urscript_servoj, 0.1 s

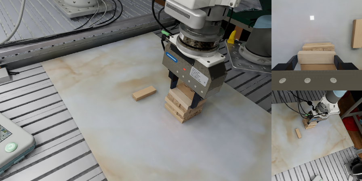R joints -7 -87 107 -110 -90 -4, 491 54 77, 0 0 -100, -5 -100 0, 74. Camera 836 300 443, -46 -59 -67, -82 57 6
servoj([-0.1185, -1.5196, 1.8714, -1.9168, -1.5663, -0.0649])
rq_move(84)

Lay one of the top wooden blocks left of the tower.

servoj([-0.1189, -1.5233, 1.8616, -1.9052, -1.5660, -0.0652])
rq_move(96)
